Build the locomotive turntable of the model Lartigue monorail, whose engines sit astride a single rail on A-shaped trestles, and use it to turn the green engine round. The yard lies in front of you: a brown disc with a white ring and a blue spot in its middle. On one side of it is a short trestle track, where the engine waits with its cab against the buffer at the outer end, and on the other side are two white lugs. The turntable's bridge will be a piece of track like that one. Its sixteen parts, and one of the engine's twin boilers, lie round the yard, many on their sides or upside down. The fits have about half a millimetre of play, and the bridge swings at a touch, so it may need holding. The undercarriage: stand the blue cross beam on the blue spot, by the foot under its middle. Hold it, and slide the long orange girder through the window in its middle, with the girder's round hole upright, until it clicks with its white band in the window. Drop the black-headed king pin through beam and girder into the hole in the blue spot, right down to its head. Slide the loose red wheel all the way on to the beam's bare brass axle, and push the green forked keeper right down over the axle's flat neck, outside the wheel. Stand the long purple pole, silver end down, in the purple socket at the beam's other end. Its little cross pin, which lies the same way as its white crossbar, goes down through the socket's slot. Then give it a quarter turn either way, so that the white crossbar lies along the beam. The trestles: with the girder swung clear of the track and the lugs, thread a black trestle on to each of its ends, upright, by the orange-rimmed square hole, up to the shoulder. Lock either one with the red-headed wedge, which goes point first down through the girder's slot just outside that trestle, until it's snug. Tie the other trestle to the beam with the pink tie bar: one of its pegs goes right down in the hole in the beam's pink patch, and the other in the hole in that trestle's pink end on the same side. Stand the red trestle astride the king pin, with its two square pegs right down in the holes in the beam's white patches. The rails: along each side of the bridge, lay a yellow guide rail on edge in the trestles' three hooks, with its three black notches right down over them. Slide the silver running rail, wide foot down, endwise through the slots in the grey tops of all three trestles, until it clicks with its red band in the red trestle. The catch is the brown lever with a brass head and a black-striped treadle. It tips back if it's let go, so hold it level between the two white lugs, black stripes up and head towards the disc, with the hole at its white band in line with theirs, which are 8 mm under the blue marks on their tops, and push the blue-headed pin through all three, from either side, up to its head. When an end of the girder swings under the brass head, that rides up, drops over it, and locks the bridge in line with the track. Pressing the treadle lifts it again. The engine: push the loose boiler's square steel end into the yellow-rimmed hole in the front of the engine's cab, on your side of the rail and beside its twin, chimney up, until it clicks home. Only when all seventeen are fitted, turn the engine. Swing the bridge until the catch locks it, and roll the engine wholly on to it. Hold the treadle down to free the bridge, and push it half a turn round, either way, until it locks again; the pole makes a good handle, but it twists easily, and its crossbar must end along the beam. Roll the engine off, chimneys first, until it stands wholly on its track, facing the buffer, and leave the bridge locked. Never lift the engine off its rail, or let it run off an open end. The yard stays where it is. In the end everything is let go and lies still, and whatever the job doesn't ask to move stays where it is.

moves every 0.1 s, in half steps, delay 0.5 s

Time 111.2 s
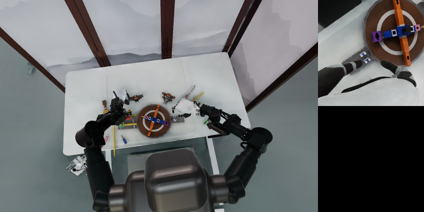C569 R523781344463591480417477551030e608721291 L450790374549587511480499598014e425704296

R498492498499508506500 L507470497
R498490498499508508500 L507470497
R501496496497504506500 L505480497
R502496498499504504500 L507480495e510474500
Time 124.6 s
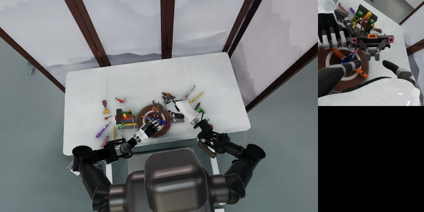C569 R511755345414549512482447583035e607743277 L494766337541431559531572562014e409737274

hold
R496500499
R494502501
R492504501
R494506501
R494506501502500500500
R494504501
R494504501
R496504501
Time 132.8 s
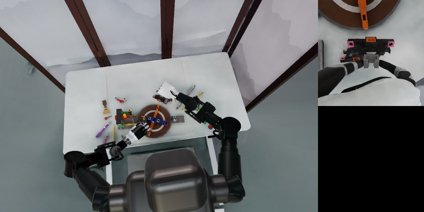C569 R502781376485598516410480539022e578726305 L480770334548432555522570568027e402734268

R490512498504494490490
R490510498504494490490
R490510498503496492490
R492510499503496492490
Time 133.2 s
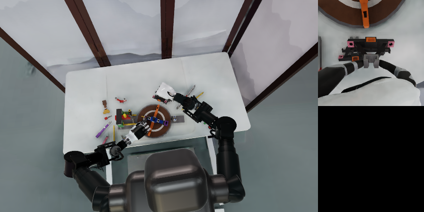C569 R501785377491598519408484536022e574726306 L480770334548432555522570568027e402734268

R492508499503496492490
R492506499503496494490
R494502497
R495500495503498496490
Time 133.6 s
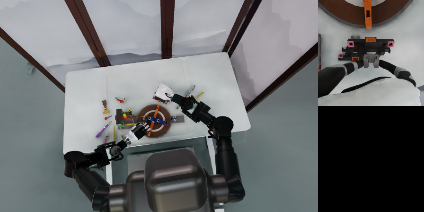C569 R501787377496598520406490533022e571726306 L480770334548432555522570568027e402734268

R493500493
R495500493503498496490
R499502496503498494490
R499502496
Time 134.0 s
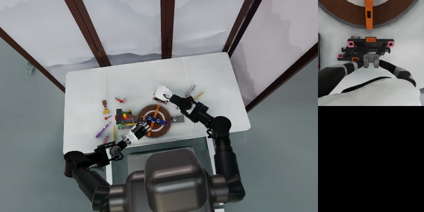C569 R500789377500598522405493531022e570726306 L480770334548432555522570568027e402734268

R497500493503498496490
R495500491
R497500493503498496490
R499500494503498494490
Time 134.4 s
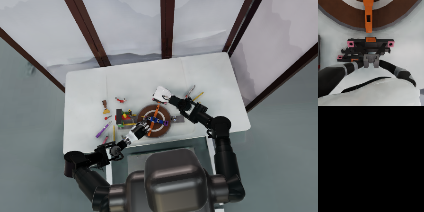C569 R499790375502597523405495530022e570726306 L480770334548432555522570568027e402734268

R499500496
hold
hold
hold
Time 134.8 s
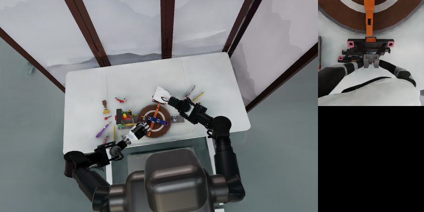C569 R498790374503597524404496529022e570726307 L480770334548432555522570568027e402734268

hold
hold
hold
hold
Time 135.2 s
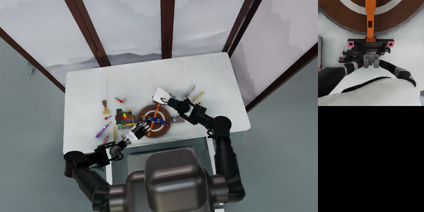C569 R498790373505597525404498528022e570726307 L480770334548432555522570568027e402734268

R499500496
R499500494500498502490
R503500492
R505502493
R501504492
R501504494
R501504494
R503504492
R503504494
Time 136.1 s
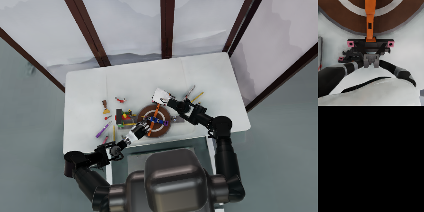C569 R498790372504597525404497527022e571725307 L480770334548432555522570568027e402734268

R503504494
R501502494
R501502494
R503504496
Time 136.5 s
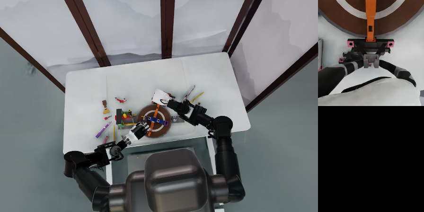C569 R497790371504597525404497527022e572726307 L480770334548432555522570568027e402734268

R504504499
R504504501
R502502500
hold
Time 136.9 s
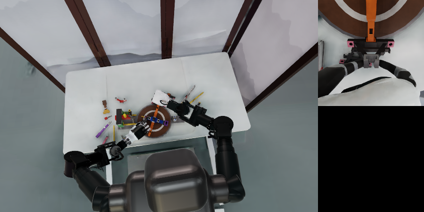C569 R497790369504597525404497527022e572726306 L480770334548432555522570568027e402734268

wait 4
R499500494
R496500487
R495500483
R494500485
R498500489
R497500491
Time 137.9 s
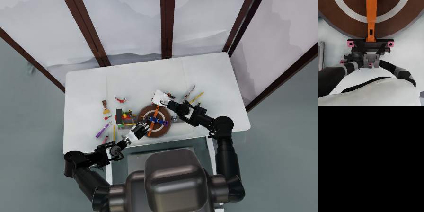C569 R497790369504597525404497527022e573726306 L480770334548432555522570568027e402734268

R497500491
R496500489
R496500489
R497500491
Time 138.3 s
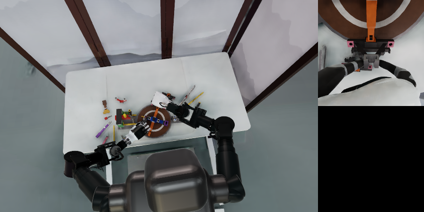C569 R496790366504597525404497527022e574726306 L480770334548432555522570568027e402734268

R497498491500498502490
R499498494
R499500494
R497500491
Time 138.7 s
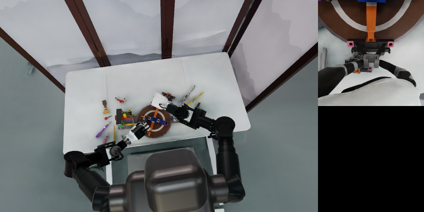C569 R496790364504597525404497527022e574726306 L480770334548432555522570568027e402734268

R495500491
R497500491
R497500493
R497500493
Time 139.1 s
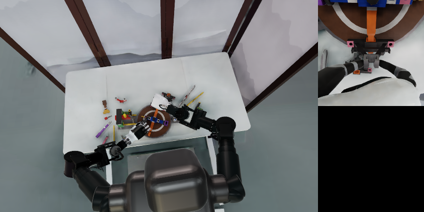C569 R496790363503597525404496527022e575726306 L480770334548432555522570568027e402734268

R497500491
R497500491
R499500496
hold
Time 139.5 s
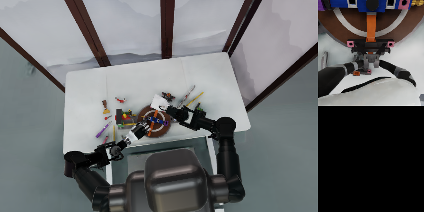C569 R495790361503597525404496526022e575727306 L480770334548432555522570568027e402734268

hold
hold
R500500498502500500514 L488502500500496502500
R500500500500500500509 L476504500502494502500
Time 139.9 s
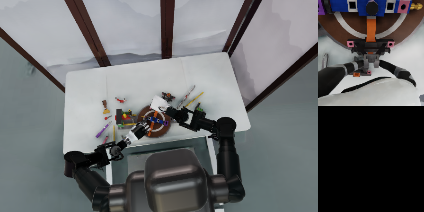C569 R495790360503597525404496526022e576727306 L480770334548432555522570568027e401734268

R500500500500500500505 L472502499502494502500
R500498498500500500516 L484502499
R501496496500500500516 L494500499
R502488498500500500509
R502478500
R500470502500502500489
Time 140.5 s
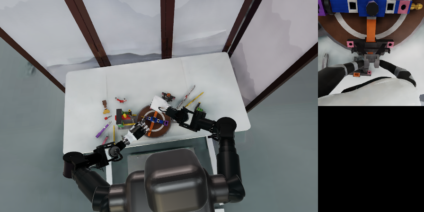C569 R495790360503597525404496526022e576727305 L477770334548432556520570569027e401733267

R500468502498504500489
R500466502
R506470499491512503487 Le499508492
R511474496481522505487 Le500508490
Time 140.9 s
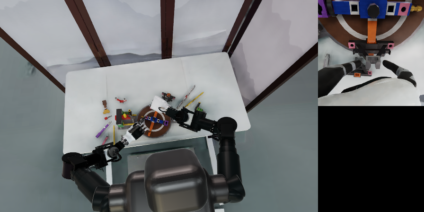C569 R495789359503597524404496526035e577726306 L476770334547432556518570569027e400733266

R518490491477524504491 L500504498
R522502489479524503495
R515508492488516502500
R513512492489512502500
